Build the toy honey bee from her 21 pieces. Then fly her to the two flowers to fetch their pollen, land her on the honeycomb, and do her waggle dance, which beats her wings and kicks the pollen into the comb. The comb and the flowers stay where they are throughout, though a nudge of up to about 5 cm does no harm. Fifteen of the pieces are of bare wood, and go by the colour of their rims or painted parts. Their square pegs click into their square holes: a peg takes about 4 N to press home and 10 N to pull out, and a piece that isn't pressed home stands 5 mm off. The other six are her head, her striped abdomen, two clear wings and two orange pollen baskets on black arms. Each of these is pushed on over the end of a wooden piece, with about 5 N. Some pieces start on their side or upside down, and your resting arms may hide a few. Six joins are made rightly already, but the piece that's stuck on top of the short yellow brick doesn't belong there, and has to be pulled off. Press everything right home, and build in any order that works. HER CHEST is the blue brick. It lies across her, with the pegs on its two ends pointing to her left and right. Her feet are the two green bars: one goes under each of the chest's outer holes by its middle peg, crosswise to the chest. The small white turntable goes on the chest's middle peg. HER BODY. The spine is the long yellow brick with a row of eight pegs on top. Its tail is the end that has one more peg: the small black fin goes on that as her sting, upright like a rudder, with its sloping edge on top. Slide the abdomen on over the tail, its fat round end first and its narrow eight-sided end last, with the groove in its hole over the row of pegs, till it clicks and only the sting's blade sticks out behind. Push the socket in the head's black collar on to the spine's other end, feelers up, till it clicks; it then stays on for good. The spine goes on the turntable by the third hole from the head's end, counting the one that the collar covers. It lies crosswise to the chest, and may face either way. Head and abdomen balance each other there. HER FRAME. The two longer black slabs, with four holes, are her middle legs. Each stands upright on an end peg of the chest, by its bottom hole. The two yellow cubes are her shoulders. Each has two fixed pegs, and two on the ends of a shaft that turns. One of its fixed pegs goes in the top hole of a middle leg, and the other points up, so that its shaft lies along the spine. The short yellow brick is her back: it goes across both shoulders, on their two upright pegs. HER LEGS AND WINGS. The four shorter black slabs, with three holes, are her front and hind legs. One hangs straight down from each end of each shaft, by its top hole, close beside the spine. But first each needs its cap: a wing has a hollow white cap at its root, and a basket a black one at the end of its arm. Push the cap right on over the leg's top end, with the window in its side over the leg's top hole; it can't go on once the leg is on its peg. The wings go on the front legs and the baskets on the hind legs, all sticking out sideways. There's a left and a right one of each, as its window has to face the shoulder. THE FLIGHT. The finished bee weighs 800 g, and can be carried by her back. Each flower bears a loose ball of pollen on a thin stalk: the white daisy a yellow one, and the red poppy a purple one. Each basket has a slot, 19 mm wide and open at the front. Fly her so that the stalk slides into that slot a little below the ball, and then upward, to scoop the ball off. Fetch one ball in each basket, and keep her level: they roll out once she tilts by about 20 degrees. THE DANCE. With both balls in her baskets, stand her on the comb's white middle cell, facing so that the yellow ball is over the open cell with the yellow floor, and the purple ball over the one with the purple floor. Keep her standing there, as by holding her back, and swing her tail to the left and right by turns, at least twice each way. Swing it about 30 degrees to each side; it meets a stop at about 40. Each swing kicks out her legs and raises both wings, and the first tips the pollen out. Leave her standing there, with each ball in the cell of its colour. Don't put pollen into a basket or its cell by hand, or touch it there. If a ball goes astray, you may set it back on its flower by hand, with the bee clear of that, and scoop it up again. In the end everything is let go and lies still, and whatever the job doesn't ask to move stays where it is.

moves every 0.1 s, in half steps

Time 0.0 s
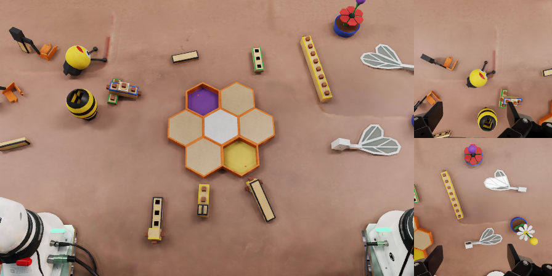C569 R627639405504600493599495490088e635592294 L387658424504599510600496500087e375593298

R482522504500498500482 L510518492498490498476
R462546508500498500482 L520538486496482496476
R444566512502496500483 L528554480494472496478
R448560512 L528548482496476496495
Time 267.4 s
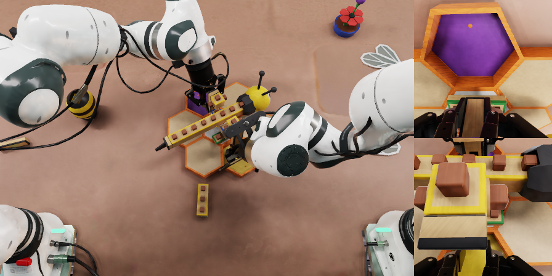C569 R520744339476587543587500549032e604600295 L503745370524587457587500549031e413625328

L502504500
L502504500
L502504500
L502504500
L502504500
R496502500 L502504500
R494504498498502502490 L502504500
R492504502 L502504500
R490504504 L502504500
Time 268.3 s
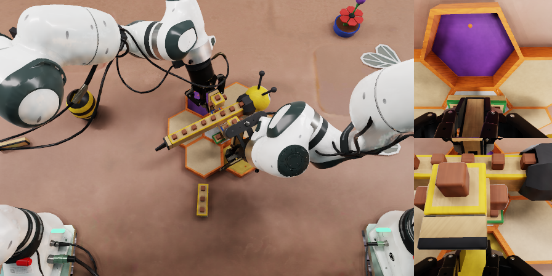C569 R521744339476587543587500549032e604600295 L503745370524587457587500549031e413625328

R490504508 L502504500
R488504510 L502504500
R486504510 L502504500
R484504510 L502504500
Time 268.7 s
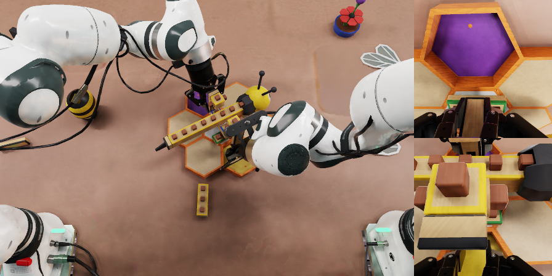C569 R521744339476587543588501548032e604600295 L503745370524587457587500549031e413625328

R484504510
R482504510 L502504500
R482504510 L502504500
R482504510 L502504500
R482506510
R482506510
R484508508
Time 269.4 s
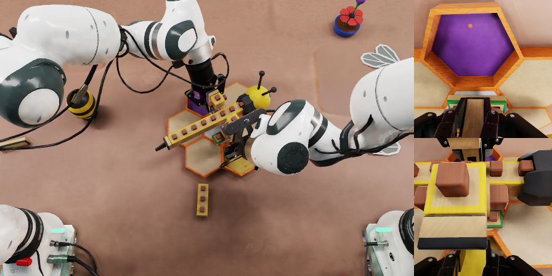C569 R520743341475587543588501548032e604600296 L503745370524587457587500549031e413625328

R488512506
R492514504
R496516504
R496512502
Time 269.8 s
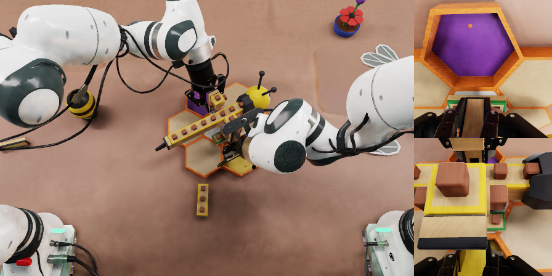C569 R518744341475587543587501548032e603601296 L503745370524587457587500549031e413625328

R498506502
R498502502
R500498502
R500498502
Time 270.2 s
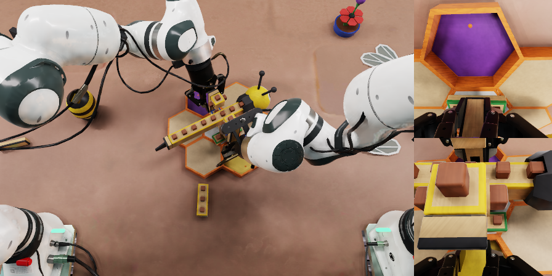C569 R518745341475587542587501549032e602601297 L503745370524587457587500549031e413625328

R502498504
R502498504
R500498504
R500498506
R500498508
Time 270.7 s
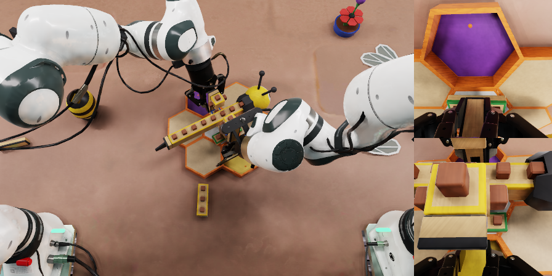C569 R518745341475587542587501549032e602601297 L503745370524587457587500549031e413625328

R500498508
R500498508
R500498508
R500498508
R500498508
R500498508
R500498508
R500498508
R502496512
R504494516
R502492514
R498490512
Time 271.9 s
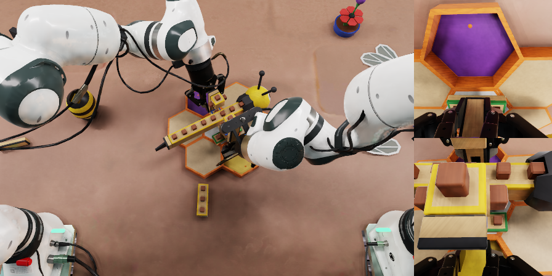C569 R518745341475588541587502549032e603601297 L503745370524587457587500549031e413625328

R496492510
R492494508
R492498508
R492502508
R496504510 L502504500
R500508512 L502504498
R502504514 L502504498
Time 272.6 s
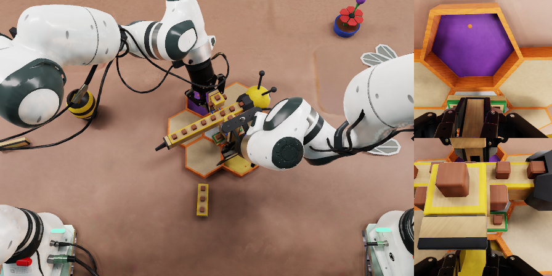C569 R518745342475588541587502549032e602601297 L503745370524587457587500549031e413625328

R506500516 L502504498
R504492514 L502504498
R502486514 L502504498
R498490512 L502504498
R494492510 L502504498
R494492510 L502504498
R494492510 L502504498
R494492510 L502504498
R494492510 L502504498
R494492510 L502504498
R494492510 L502504498
R494492510 L502504498
R494492510 L502504498
R496490512 L502504498
R496488512506500502490 L500504498
R496488512506500502490 L500504498
R496486512506500502490 L500504498
R496484512506500502490 L500504498
R496484512506500502490 L500504498
R496482512506500502490 L500504498
R496482512506500502490 L500504498
R496480512506500502490 L500504496
R496478512 L500504496
R496478512 L500504496
R496476512 L502504496
R496476512 L502504496
R496476512 L502504496
R496478512 L502504496
R496478512 L502504496
R498478510 L502504496
R498478510 L502504494
R498478510 L502504494
R498480510 L502504494
R498478510 L502504494
R500478510 L502504494
R500476510 L502504494
R500476510 L502504494
R500476510 L502504492
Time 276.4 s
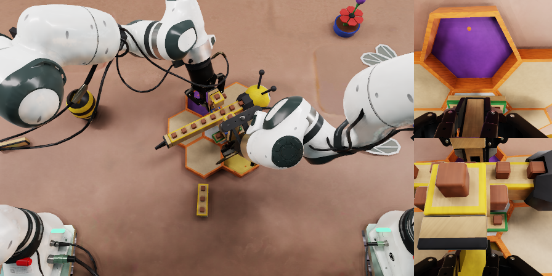C569 R518745342475588541587502549032e602601297 L503745371524587458587499549031e413625328

R502476510 L502504492
R502474510 L502504492
R502474510 L502504492
R504476510 L502504492
R504476508 L502502490
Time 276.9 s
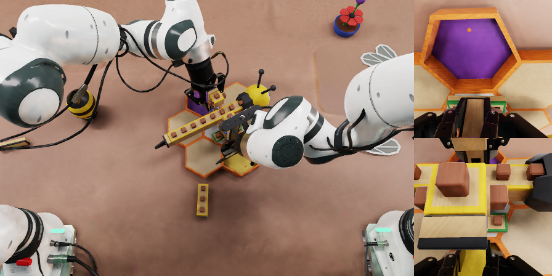C569 R517744343475587542587502549032e603601297 L502745371524587458587499549031e413625328

R504478508 L504502490
R506478508 L504502490
R506480508 L504502488
R506482506 L504502488
R506482506 L504502488
R506482506 L504502486
R506482506 L504502486
R506482506 L504502486
R506484506 L504502486
R506484504 L504502486
R510488496 L504502486
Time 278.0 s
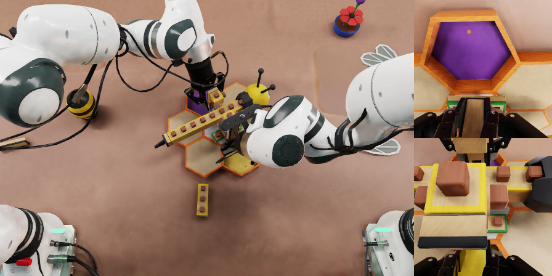C569 R517743343474587542587502549032e603601297 L502745372524588458587499549031e413625328

R512492490500500500490 L504502486
R514496484 L504502486
R514498478 L504502486
R516500476 L504502486
R518504478 L504502486
R518508482498500500490 L504502486
R518508484 L504502486
R516508486 L504502486
R516508486 L504502486
R516508486 L504502486
R516508486 L504502486
R516508486 L504502486
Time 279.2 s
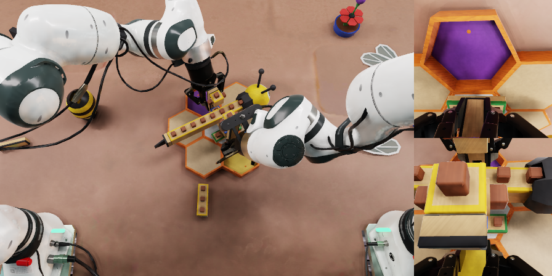C569 R518743343474587542587501550032e603601297 L502745371524588458587499549031e413625328

R516508486 L504502486
R514506486 L504502486
R510504484 L504502486
R506502484 L504502486
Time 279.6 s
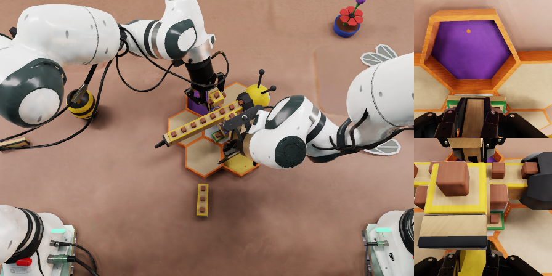C569 R519744343475587542587502549032e603601297 L502745371524588458587499549031e413625328

R502500488 L504502486
R500496492 L504502488
R498494496 L502502488
R498494496 L502502488
